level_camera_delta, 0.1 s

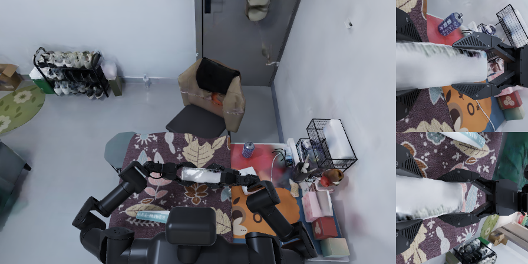R 37 1115 472, -73 61 31, 11 -35 93, 66. L -28 1141 488, 85 51 10, -10 35 -93, 67. Camera 1321, -1 83 55, 100 1 0

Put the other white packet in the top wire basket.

R499500499500500500477 L501499500500500500539
